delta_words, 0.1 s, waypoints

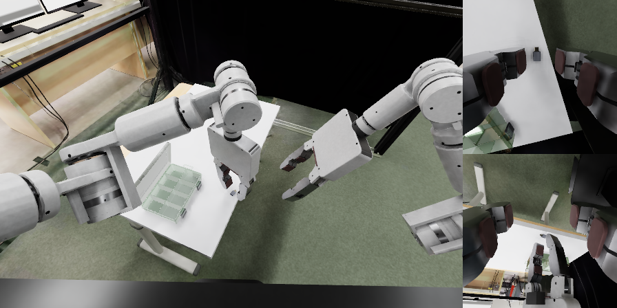R 194 624 397, -42 91 5, -11 1 -99, 101. L 20 684 399, 4 100 2, 72 -1 -69, 57. Base. Head 0 50. Camera 717, 1 77 64, 100 -1 0

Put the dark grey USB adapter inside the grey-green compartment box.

R left 1 up 1 tipaway 0 L right 1 down 2 away 4 tipaway 0 close 27 B500500500 E500498
